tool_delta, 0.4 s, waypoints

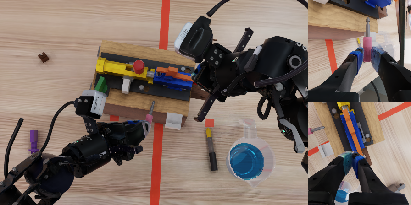R 73 605 197, -40 89 24, 51 0 86, 0. L -19 666 122, 72 52 47, 65 -73 -21, 11. Camera 819, 0 97 24, 100 0 0

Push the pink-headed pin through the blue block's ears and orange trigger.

R534497506508500487500 L517517515491504486489
